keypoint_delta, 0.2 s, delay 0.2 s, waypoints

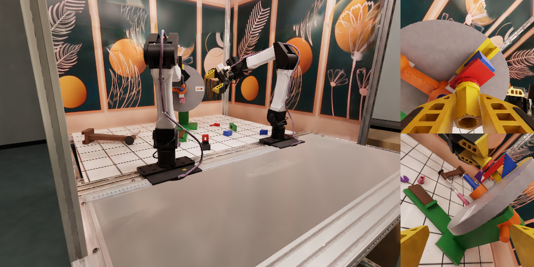R 58 51 1254, -92 28 -27, -39 -64 66, 92. L -104 21 1176, 2 -2 100, 74 -68 -3, 25. Camera 328, 0 26 96, 100 0 0

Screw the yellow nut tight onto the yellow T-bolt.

R499500500503503497499498503 L501500507497539500501462498
